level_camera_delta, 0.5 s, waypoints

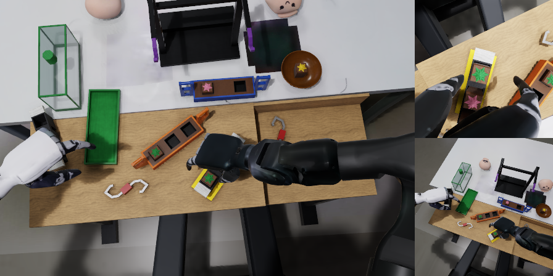R 1 900 127, -12 97 -23, -94 -4 34, 67, tips -3 83 171, -6 166 185, -15 93 120, -33 96 122, -55 97 120. L -245 775 138, 59 81 -1, 55 -39 74, 51, tips -1 103 160, -1 176 166, 8 104 106, 27 105 107, 46 109 109. Camera 1014, 0 97 23, 100 0 0

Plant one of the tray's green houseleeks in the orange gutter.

R500500500499500501506t500500500i500499500m500500500 L489513494495499498505t500501500i500500500
